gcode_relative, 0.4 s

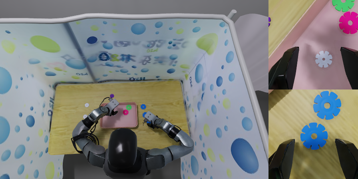R 232 -148 34, 25 33 -91, 79 -61 -1, 50. L 299 107 65, 35 -36 -87, -73 -68 -1, 51. Camera 44 -23 1134, 36 0 -93, 4 -100 2

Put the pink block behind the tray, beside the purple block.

T2 G91 G1 X-3.0 Y-22.5 Z-0.3 A0.1 B0.3 C-1.3 S51.9
